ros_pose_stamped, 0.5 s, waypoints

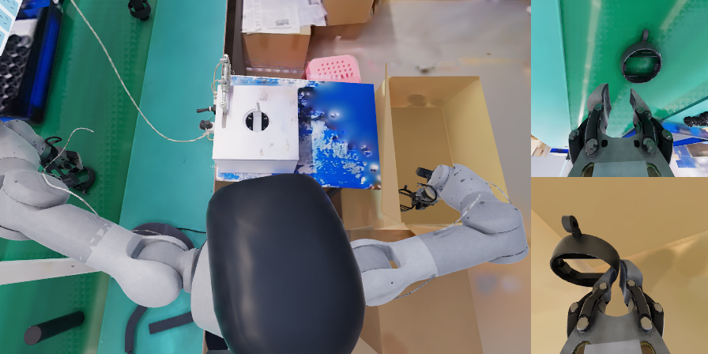R 241 -625 -75, -14 -5 -99, -33 -94 9, 4. L 329 695 112, 2 -1 -100, -42 91 -1, 33. Camera 48 3 960, 28 0 -96, 1 -100 0
right_pose: {position: {x: 0.2413, y: -0.6248, z: -0.0752}, orientation: {x: 0.982, y: -0.173, z: -0.066, w: 0.036}}
right_gripper: {position: 0.0042}
left_pose: {position: {x: 0.3294, y: 0.6948, z: 0.1123}, orientation: {x: -0.217, y: 0.976, z: -0.005, w: 0.008}}
left_gripper: {position: 0.0326}

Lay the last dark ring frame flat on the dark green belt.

right_pose: {position: {x: 0.2391, y: -0.6242, z: -0.0762}, orientation: {x: 0.982, y: -0.174, z: -0.069, w: 0.035}}
right_gripper: {position: 0.0000}
left_pose: {position: {x: 0.3262, y: 0.6964, z: 0.1111}, orientation: {x: -0.216, y: 0.976, z: -0.001, w: 0.003}}
left_gripper: {position: 0.0339}
